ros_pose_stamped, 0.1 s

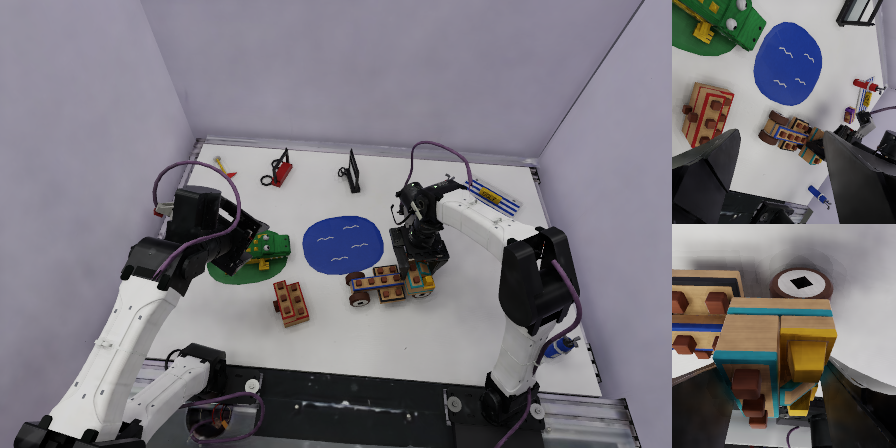R 286 -140 83, -1 0 -100, 22 -97 0, 63. L 241 231 244, 69 -12 -72, 58 -49 65, 73. Camera -135 50 882, 56 2 -83, 7 -100 3
right_pose: {position: {x: 0.2865, y: -0.1405, z: 0.0828}, orientation: {x: 0.994, y: 0.113, z: -0.003, w: 0.001}}
right_gripper: {position: 0.0630}
left_pose: {position: {x: 0.2414, y: 0.2307, z: 0.2439}, orientation: {x: 0.812, y: 0.446, z: 0.294, w: 0.236}}
left_gripper: {position: 0.0733}

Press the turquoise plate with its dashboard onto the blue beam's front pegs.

right_pose: {position: {x: 0.2871, y: -0.1384, z: 0.0819}, orientation: {x: 0.994, y: 0.106, z: -0.003, w: 0.001}}
right_gripper: {position: 0.0222}
left_gripper: {position: 0.0737}
